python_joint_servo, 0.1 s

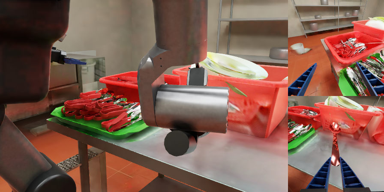R joints 18 -97 51 -102 119 52 85, 275 -389 121, 81 43 -41, 50 -86 10, 23. L joints 29 11 28 -130 -97 -45 -34, 342 318 203, 94 -24 -25, -25 -97 1, 101. Camera -234 -723 352, 66 71 -26, 73 -68 0
right.servo_j([0.306, -1.687, 0.888, -1.780, 2.079, 0.906, 1.491])
right.gripper.move(0.023)
left.servo_j([0.508, 0.196, 0.484, -2.277, -1.687, -0.791, -0.598])
left.gripper.move(0.101)

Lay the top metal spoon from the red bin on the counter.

right.servo_j([0.317, -1.651, 0.884, -1.758, 2.036, 0.909, 1.459])
right.gripper.move(0.000)
